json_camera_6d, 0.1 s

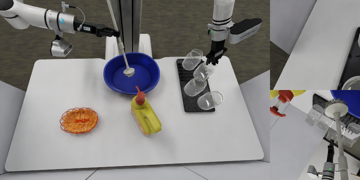R -65 -202 446, 98 12 18, -7 -59 80, 15. L 387 -133 606, 35 59 73, -87 49 2, 6. Camera 650, 2 -36 -93
{"right": {"position": [-0.065, -0.202, 0.446], "rotation": [-0.201, 0.796, 0.571, -0.074, -0.593, 0.802], "gripper": 0.015}, "left": {"position": [0.387, -0.133, 0.606], "rotation": [0.348, 0.638, -0.687, -0.870, 0.492, 0.017], "gripper": 0.006}}

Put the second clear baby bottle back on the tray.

{"right": {"position": [-0.062, -0.194, 0.448], "rotation": [-0.179, 0.807, 0.563, -0.059, -0.580, 0.813], "gripper": 0.000}, "left": {"position": [0.385, -0.130, 0.617], "rotation": [0.347, 0.640, -0.685, -0.872, 0.490, 0.016], "gripper": 0.000}}
